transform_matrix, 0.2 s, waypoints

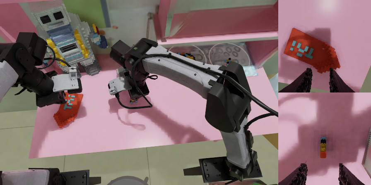R 295 17 75, -4 12 -99, 98 22 -1, 39. L 261 261 159, 2 -13 -99, -98 -19 1, 24. Camera 2 24 704, 43 -4 -90, -9 -100 0
right matrix: -0.216 0.976 -0.040 0.295 0.969 0.219 0.116 0.017 0.122 -0.013 -0.992 0.075; gripper: 0.039
left matrix: 0.191 -0.981 0.020 0.261 -0.972 -0.192 -0.133 0.261 0.135 0.006 -0.991 0.159; gripper: 0.024

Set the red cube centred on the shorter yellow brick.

right matrix: -0.216 0.976 -0.031 0.279 0.968 0.218 0.124 -0.044 0.127 -0.003 -0.992 0.133; gripper: 0.040
left matrix: 0.198 -0.980 0.021 0.261 -0.973 -0.199 -0.121 0.261 0.123 0.003 -0.992 0.159
